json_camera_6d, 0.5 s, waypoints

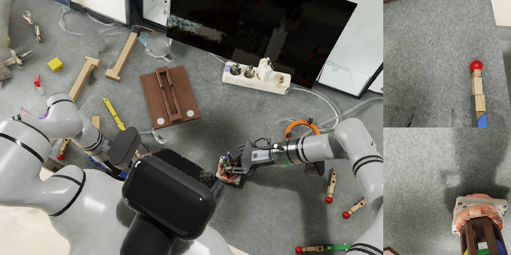R 110 90 947, -69 19 70, -13 92 -38, 36. L -188 129 994, 22 48 85, -47 82 -34, 34. Camera 1013, 0 -38 -93
{"right": {"position": [0.110, 0.090, 0.947], "rotation": [0.708, 0.356, 0.610, -0.134, 0.916, -0.379], "gripper": 0.036}, "left": {"position": [-0.188, 0.129, 0.994], "rotation": [0.857, 0.321, -0.402, -0.465, 0.818, -0.337], "gripper": 0.034}}

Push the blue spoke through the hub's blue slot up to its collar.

{"right": {"position": [0.110, 0.090, 0.947], "rotation": [0.708, 0.355, 0.611, -0.133, 0.916, -0.378], "gripper": 0.037}, "left": {"position": [-0.175, 0.144, 1.011], "rotation": [0.857, 0.318, -0.405, -0.463, 0.821, -0.335], "gripper": 0.034}}
